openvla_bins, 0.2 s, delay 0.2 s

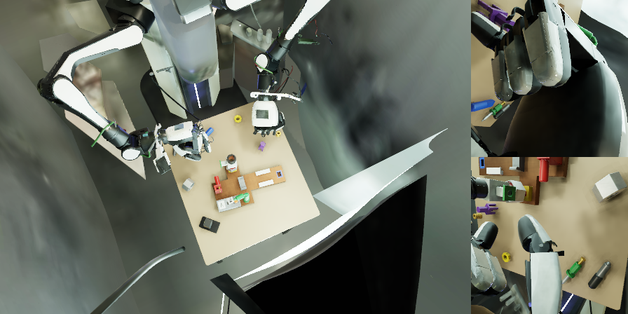R -107 -13 1373, 51 16 85, -76 54 36, 24, tips 43 99 65, 46 48 71, 22 75 5, 35 74 -9, 46 75 -28. L 124 -118 1491, -24 22 95, -15 95 -26, 26, tips 39 -100 72, 39 -48 74, 22 -73 14, 36 -74 -2, 51 -73 -16. Camera 1452, 0 -28 -96

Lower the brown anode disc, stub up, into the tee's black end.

128 128 128 128 128 128 82 128 128 128 128 128 128 128 128 128 128 128 128 128 128 128 127 128 134 128 128 128 88 128 128 128 128 128 128 128 128 128 128 128 128 128 128 128
